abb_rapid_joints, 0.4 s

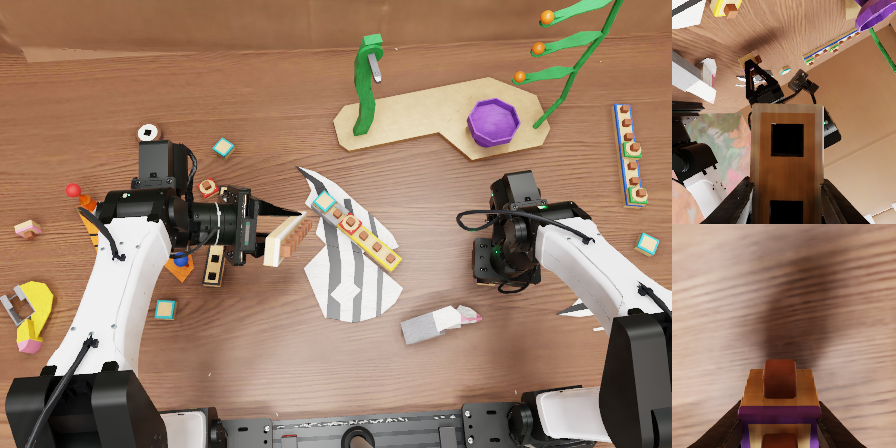R joints 6 91 48 -49 -3 14, 246 -229 46, 2 2 -100, -15 -99 -3, 31. L joints 0 87 62 -53 64 -70, 290 97 218, 8 -90 -42, 86 -15 49, 31. Camera 44 46 888, 34 -2 -94, -6 -100 0
T_ROB_R: MoveAbsJ [6.0,90.6,48.1,-48.9,-2.7,13.8], vmax, fine, tool0;
T_ROB_R: g_MoveTo 31.0;
T_ROB_L: MoveAbsJ [0.4,87.3,62.5,-52.8,64.4,-70.5], vmax, fine, tool0;
T_ROB_L: g_MoveTo 31.2;

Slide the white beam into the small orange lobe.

T_ROB_R: MoveAbsJ [7.0,94.1,46.4,-44.5,-1.1,15.6], vmax, fine, tool0;
T_ROB_R: g_MoveTo 0.0;
T_ROB_L: g_MoveTo 0.0;
